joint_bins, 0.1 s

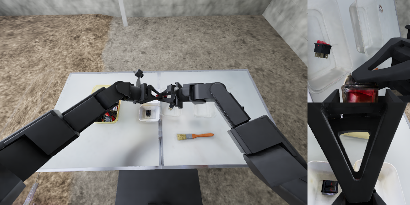R joints -21 16 27 -81 5 62 5, 519 -2 160, 19 87 -46, 96 -5 29, 23. L joints 27 -29 -51 90 94 9 -43, 516 19 170, 17 -84 -52, -24 -54 80, 41. Torso joints 40. Base. Camera 220 27 640, 49 1 -87, 0 -100 -1

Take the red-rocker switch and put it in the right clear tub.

128 128 128 128 128 128 128 49 128 128 128 129 128 128 128 107 128 128 128 128
